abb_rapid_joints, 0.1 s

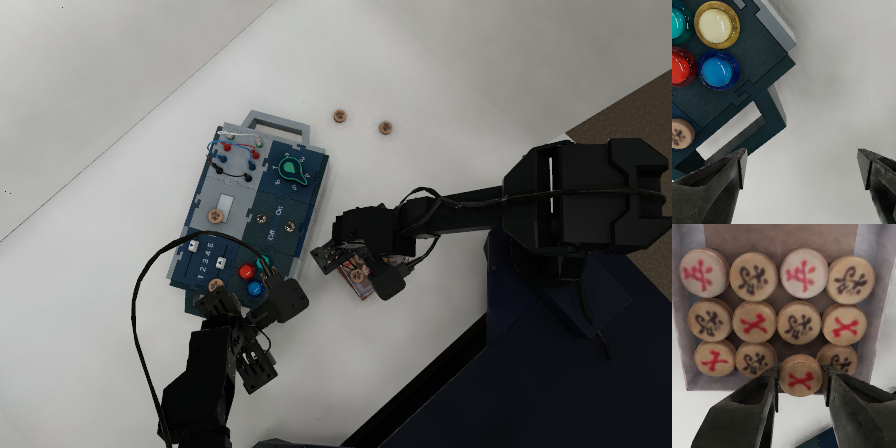R joints 44 14 38 -1 38 -127, 223 -78 57, 0 0 -100, 11 99 0, 24. L joints -32 -9 44 0 56 65, 217 157 156, -1 1 -100, -99 13 1, 68. Camera 163 16 904, 13 -11 -99, -66 -75 0
T_ROB_R: MoveAbsJ [43.7,14.3,38.3,-1.4,38.0,-127.4], vmax, fine, tool0;
T_ROB_R: g_MoveTo 23.7;
T_ROB_L: MoveAbsJ [-32.4,-8.8,43.8,-0.2,56.0,64.7], vmax, fine, tool0;
T_ROB_L: g_MoveTo 67.6;

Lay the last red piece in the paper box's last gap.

T_ROB_R: MoveAbsJ [43.7,14.4,38.7,-1.5,38.1,-127.0], vmax, fine, tool0;
T_ROB_R: g_MoveTo 17.9;
T_ROB_L: g_MoveTo 68.5;
